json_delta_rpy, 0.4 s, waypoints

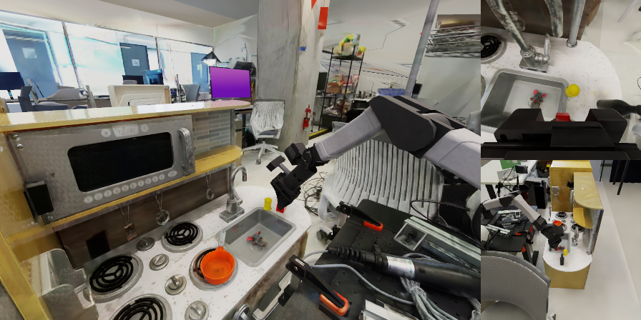R 563 -142 59, 57 13 -81, 23 -97 0, 26. Camera 228 402 481, 67 -64 -36, -69 -73 2

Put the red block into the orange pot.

{"arm": {"position": {"x": -58.9, "y": 155.3, "z": 45.0}, "rotation": {"roll": 0.2, "pitch": -0.8, "yaw": 9.9}, "grip": 0.21}}
